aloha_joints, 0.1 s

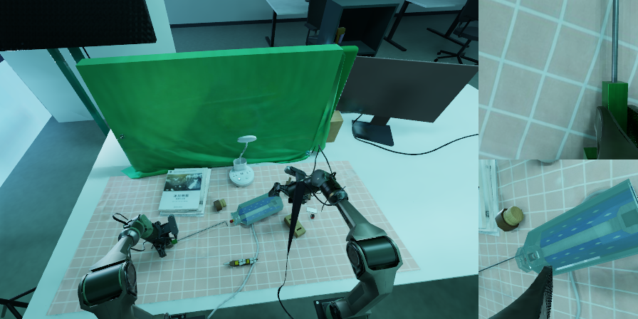R joints 4 100 -79 33 59 -3, 394 -166 165, 25 48 -84, -6 -86 -51, 99. L joints 10 95 -52 -16 51 94, 286 315 41, 5 -22 -97, -94 -33 2, 14. Camera -42 31 916, 66 -4 -75, -8 -100 -2
[0.180, 1.661, -0.914, -0.273, 0.889, 1.647, 0.14, 0.068, 1.748, -1.386, 0.579, 1.038, -0.051, 0.99]

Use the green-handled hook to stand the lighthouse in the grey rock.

[0.162, 1.606, -0.891, -0.258, 0.907, 1.598, 0.00, 0.068, 1.748, -1.386, 0.579, 1.038, -0.051, 1.00]
